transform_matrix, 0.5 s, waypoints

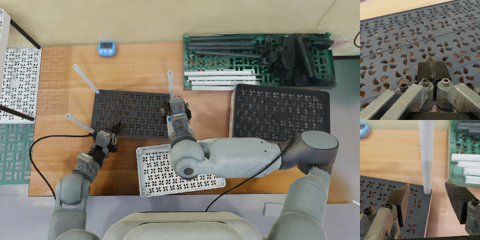R 446 26 128, 75 14 -64, 17 -99 -1, 46. L 379 227 38, 80 -37 -47, -42 -91 -1, 0. Camera 154 3 1104, 22 0 -98, -1 -100 0
right matrix: 0.637 0.170 0.751 0.446 0.099 -0.985 0.139 0.026 0.764 -0.014 -0.645 0.128; gripper: 0.046
left matrix: 0.422 -0.418 0.805 0.379 -0.200 -0.908 -0.367 0.227 0.884 -0.006 -0.467 0.038; gripper: 0.000

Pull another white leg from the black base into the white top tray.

right matrix: 0.632 0.171 0.756 0.467 0.106 -0.985 0.134 0.029 0.767 -0.005 -0.641 0.111; gripper: 0.040
left matrix: 0.421 -0.418 0.805 0.379 -0.200 -0.908 -0.367 0.227 0.885 -0.007 -0.466 0.038
